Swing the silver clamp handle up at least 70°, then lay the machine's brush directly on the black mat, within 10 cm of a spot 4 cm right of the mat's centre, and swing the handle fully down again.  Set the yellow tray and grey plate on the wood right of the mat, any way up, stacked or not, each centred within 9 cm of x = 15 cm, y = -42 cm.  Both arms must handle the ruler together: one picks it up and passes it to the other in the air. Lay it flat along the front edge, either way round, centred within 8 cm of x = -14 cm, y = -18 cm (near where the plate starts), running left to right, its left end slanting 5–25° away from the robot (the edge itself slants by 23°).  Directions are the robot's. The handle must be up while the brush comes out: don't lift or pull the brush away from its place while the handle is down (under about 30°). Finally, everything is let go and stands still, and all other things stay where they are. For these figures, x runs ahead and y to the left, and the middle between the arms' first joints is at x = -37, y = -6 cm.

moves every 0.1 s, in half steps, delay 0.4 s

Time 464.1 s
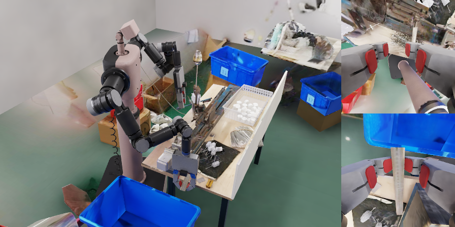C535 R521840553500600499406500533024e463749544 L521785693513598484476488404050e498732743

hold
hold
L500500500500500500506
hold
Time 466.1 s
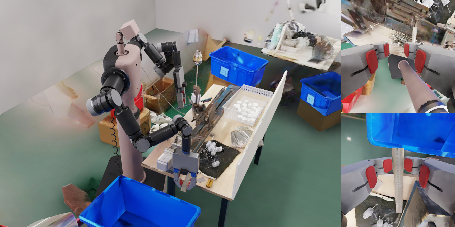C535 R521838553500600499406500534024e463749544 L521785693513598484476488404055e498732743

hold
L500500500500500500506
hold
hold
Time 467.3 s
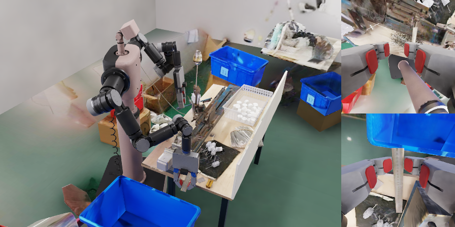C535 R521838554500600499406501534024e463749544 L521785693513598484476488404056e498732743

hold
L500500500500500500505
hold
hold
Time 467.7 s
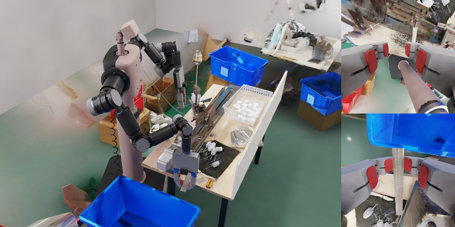C535 R521838554500600499406501534022e463749544 L521785693513598484476488404050e498732743

hold
hold
L500500500500500500507
hold
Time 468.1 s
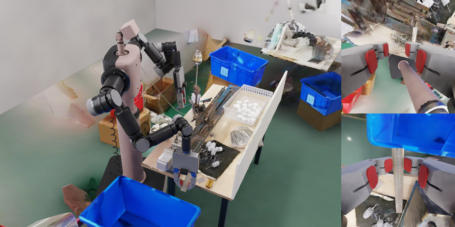C535 R521838554500600499406501533023e463749544 L521785693513598484476488404054e498732743

hold
hold
hold
L500500500500500500505
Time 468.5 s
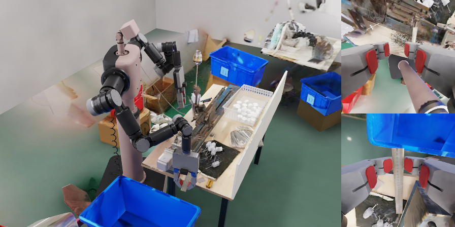C535 R521838554500600499406501533023e463749544 L521785693513598484476488404056e498732743

hold
L500500500500500500506
hold
hold
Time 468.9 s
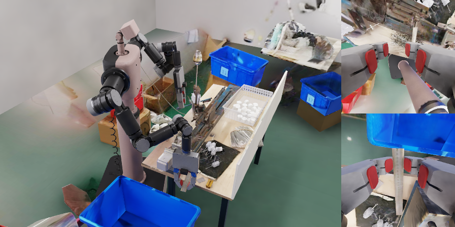C535 R521838554500600499406501533021e463749544 L521785693513598484476488404049e498732743

hold
hold
L500500500500500500506
hold
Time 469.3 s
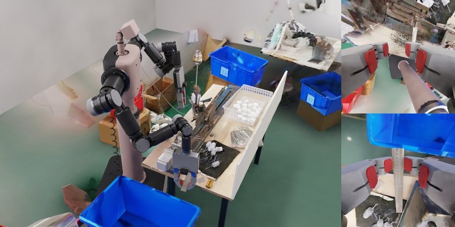C535 R521838554500600499406501533023e463749544 L521785693513598484476488404054e498732743

L500500500500500500506
hold
hold
hold
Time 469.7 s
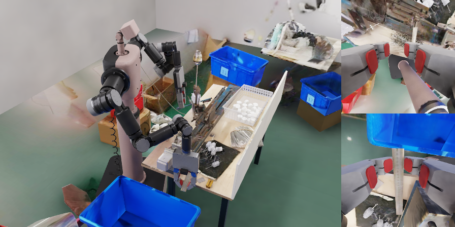C535 R521838554500600499406501533023e463749544 L521785693513598484476488404056e498732743

hold
L500500500500500500506
hold
hold
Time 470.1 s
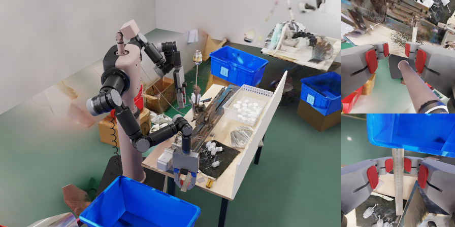C535 R521838554500600499406501533021e463749544 L521785693513598484476488404051e498732743

hold
hold
hold
hold
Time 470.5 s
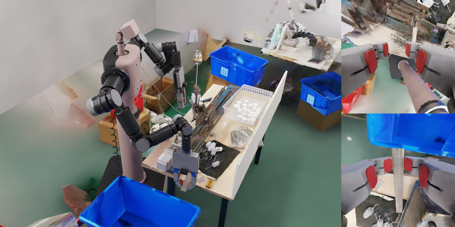C535 R521838554500600499406501533024e463749544 L521785693513598484476488404052e498732743

L500500500500500500506
hold
hold
hold
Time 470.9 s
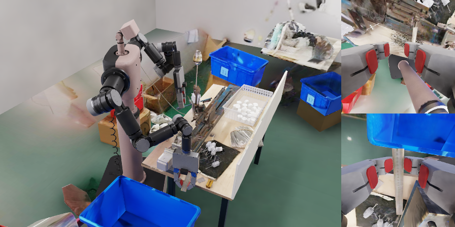C535 R521838554500600499406501533023e463749544 L521785693513598484476488404056e498732743

hold
L500500500500500500505
hold
L500500500500500500506
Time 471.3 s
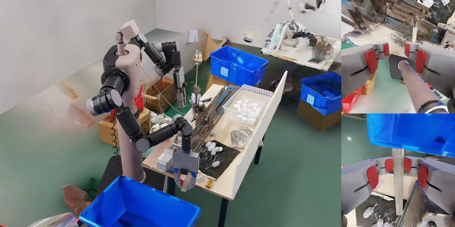C535 R521838554500600499406501533022e463749544 L521785693513598484476488404051e498732743

hold
hold
hold
hold
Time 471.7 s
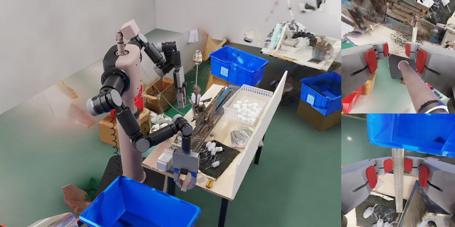C535 R521838554500600499406501533024e463749544 L521785693513598484476488404051e498732743

L500500500500500500506
hold
hold
hold
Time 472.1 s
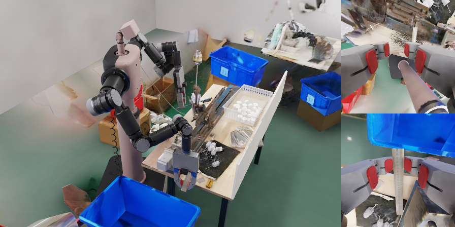C535 R521838554500600499406501533022e463749544 L521785693513598484476488404056e498732743

hold
L500500500500500500506
hold
L500500500500500500505
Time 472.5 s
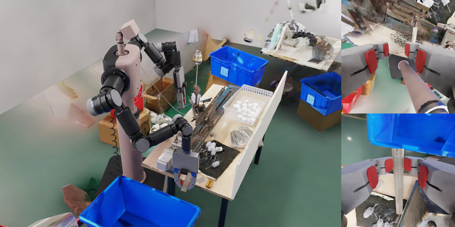C535 R521838554500600499406501533022e463749544 L521785693513598484476488404050e498732743

hold
hold
hold
hold
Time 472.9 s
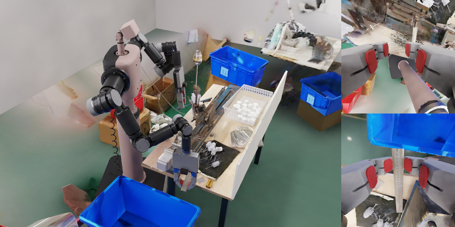C535 R521838554500600499406501533024e463749544 L521785693513598484476488404052e498732743

L500500500500500500505
hold
R500498500500500500528
R500496500500500500531
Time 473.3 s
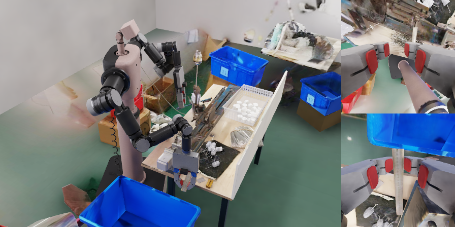C535 R521838554500600499406501533021e463749544 L521785693513598484476488404056e498732743

R500496500500500500509
L500500500500500500506
R500502500
R500504500
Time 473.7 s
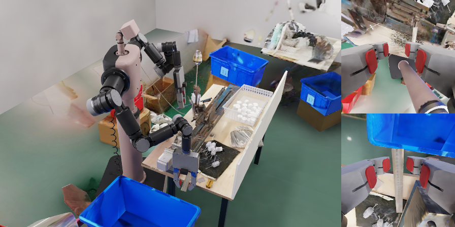C535 R521838554500600499406500533051e463749544 L521785693513598484476488404049e498732743

R500504500
R500504500
R500504500 L500500500500500500507
R500506500
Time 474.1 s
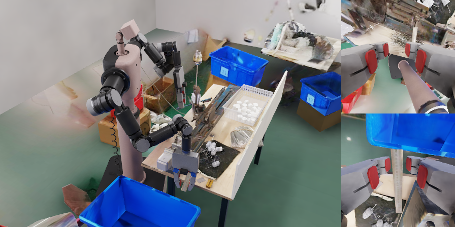C535 R521838554500600499406500533050e463749544 L521785693513598484476488404053e498732743

R500504500
R500504500
hold
R500504500 L500500500500500500505
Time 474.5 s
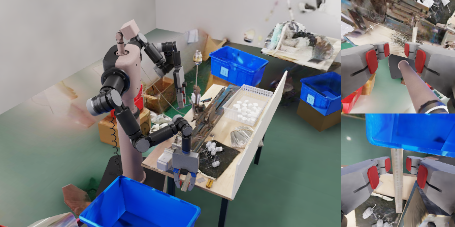C535 R521838554500600499406500534050e463749544 L521785693513598484476488404056e498732743

R500506500
R500506500 L500500500500500500506
R500504500
hold
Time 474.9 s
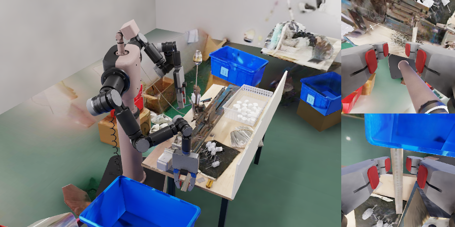C535 R521839554500600500406500534050e463749544 L521785693513598484476488404049e498732743

hold
hold
L500500500500500500506
hold
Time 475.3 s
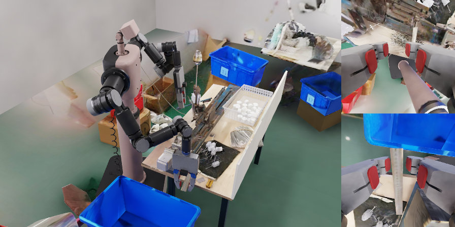C535 R521840554500600500406500534050e463749544 L521785693513598484476488404053e498732743

L500500500500500500505
hold
hold
hold
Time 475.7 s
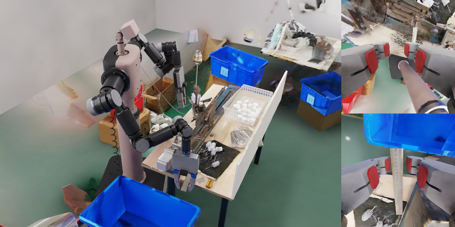C535 R521840554500600500406500534050e463749544 L521785693513598484476488404056e498732743

hold
L500500500500500500506
hold
hold
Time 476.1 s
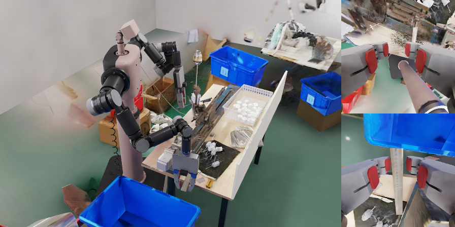C535 R521840554500600500406500534050e463749544 L521785693513598484476488404050e498732743

hold
hold
L502500501500500500506
hold
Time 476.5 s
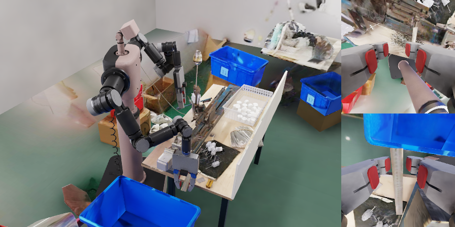C535 R521840554500600500406500534050e463749544 L521785693513598484476488404053e498732743

L500500500500500500505
hold
hold
hold
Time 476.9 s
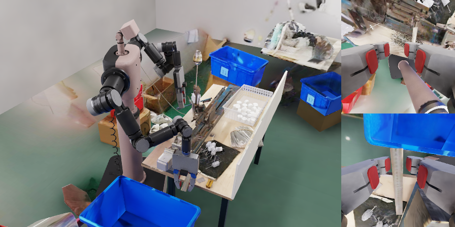C535 R521840554500600500406500534050e463749544 L521785693513598484476488404056e498732744

hold
L500500500500500500507
hold
hold
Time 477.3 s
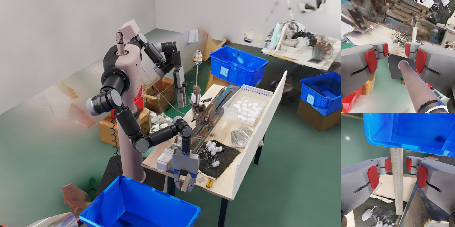C535 R521840554500600500406500534050e463749544 L521785693513598484476488404049e498732744

hold
hold
hold
hold
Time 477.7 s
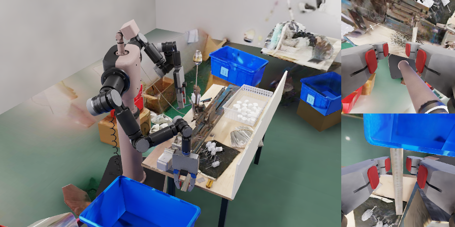C535 R521840554500600500406500534050e463749544 L521785693513598484476488404052e498732744

L500500500500500500505
hold
hold
hold
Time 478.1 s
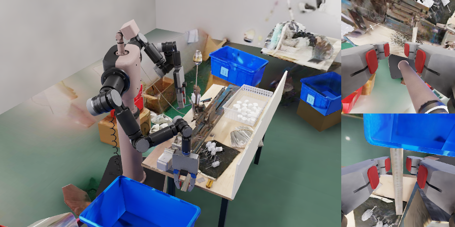C535 R521840554500600500406500534050e463749544 L521785693513598484476488404056e498732744

hold
L500500500500500500507
hold
hold
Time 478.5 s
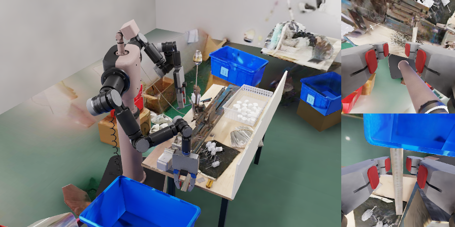C535 R521840554500600500406500534050e463749544 L521785693513598484476488404049e498732744

hold
hold
L500500500500500500506
hold
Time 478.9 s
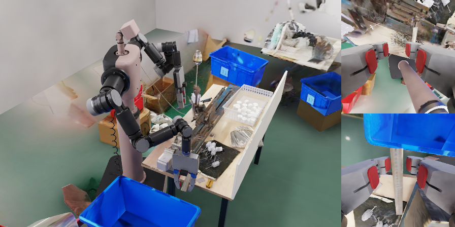C535 R521840554500600500406500534050e463749544 L521785693513598484476488404054e498732744

hold
hold
hold
hold
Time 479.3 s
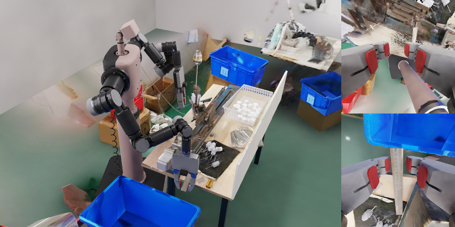C535 R521840554500600500406500534050e463749544 L521785693513598484476488404056e498732744

hold
L500500500500500500505
hold
hold
